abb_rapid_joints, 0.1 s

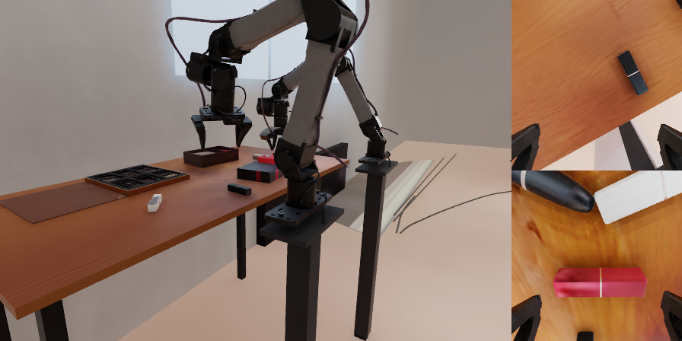R joints 7 119 84 -55 0 -69, 380 -261 45, -1 0 -100, 97 -23 -1, 90. L joints -1 74 57 -61 8 33, 249 282 152, 20 -14 -97, -57 -82 0, 89. Camera -290 914 287, 54 -80 -24, -83 -56 0
T_ROB_R: MoveAbsJ [7.3,119.5,84.5,-55.5,0.0,-69.2], vmax, fine, tool0;
T_ROB_R: g_MoveTo 89.5;
T_ROB_L: MoveAbsJ [-1.2,74.0,56.8,-60.7,8.2,33.1], vmax, fine, tool0;
T_ROB_L: g_MoveTo 89.1;

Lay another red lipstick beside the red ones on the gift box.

T_ROB_R: MoveAbsJ [7.5,121.7,83.0,-50.6,0.0,-68.0], vmax, fine, tool0;
T_ROB_R: g_MoveTo 89.6;
T_ROB_L: g_MoveTo 89.2;
